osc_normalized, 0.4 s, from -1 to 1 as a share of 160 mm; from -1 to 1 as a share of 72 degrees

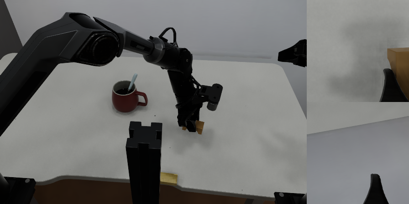R 310 -308 301, 67 47 -58, -30 88 37, 47. L 300 -107 67, -11 -28 -95, -96 29 3, 29. Camera -214 -17 653, 72 4 -70, 6 -100 0

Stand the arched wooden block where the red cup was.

[0.000, 0.000, 0.000, 0.000, 0.000, 0.000, 0.04, 0.001, 0.008, 0.002, 0.001, 0.000, 0.003, 1.00]
